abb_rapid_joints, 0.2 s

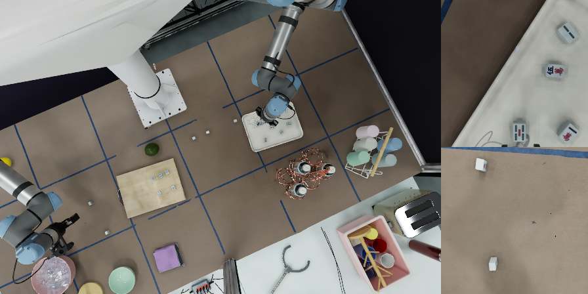R joints 68 -90 105 -103 135 15, 425 -621 146, -26 -2 -97, 7 -100 0, 88. L joints -42 -83 -108 -117 -120 186, 372 489 61, 0 0 -100, 90 43 0, 29. Camera 521 155 1396, -8 4 -100, 42 91 0
T_ROB_R: MoveAbsJ [67.6,-89.8,104.8,-102.5,134.7,14.7], vmax, fine, tool0;
T_ROB_R: g_MoveTo 87.6;
T_ROB_L: MoveAbsJ [-42.3,-83.3,-107.7,-117.0,-119.6,185.6], vmax, fine, tool0;
T_ROB_L: g_MoveTo 28.8;

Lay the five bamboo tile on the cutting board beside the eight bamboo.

T_ROB_L: MoveAbsJ [-40.8,-83.9,-104.5,-120.3,-118.7,184.3], vmax, fine, tool0;
